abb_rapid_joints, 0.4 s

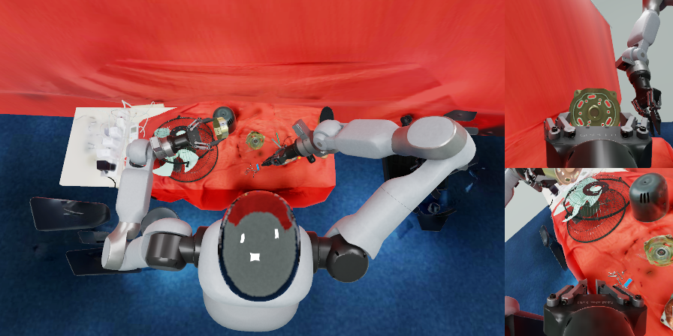R joints -122 -58 55 113 115 -11 -28, 339 -19 179, -11 68 -73, 78 -39 -49, 15. L joints 78 -51 -41 -103 -38 -2 66, 428 146 285, 37 -93 5, -91 -37 -17, 78. Camera -33 10 1287, 30 1 -95, 5 -100 0
T_ROB_R: MoveAbsJ [-122.3,-58.3,55.0,113.2,115.0,-11.5,-27.5], vmax, fine, tool0;
T_ROB_R: g_MoveTo 14.6;
T_ROB_L: MoveAbsJ [77.7,-50.7,-41.1,-103.4,-38.0,-2.1,65.9], vmax, fine, tool0;
T_ROB_L: g_MoveTo 77.9;

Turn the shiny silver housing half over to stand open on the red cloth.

T_ROB_R: MoveAbsJ [-117.7,-63.6,56.2,118.6,113.9,-14.0,-16.9], vmax, fine, tool0;
T_ROB_R: g_MoveTo 14.1;
T_ROB_L: g_MoveTo 50.3;
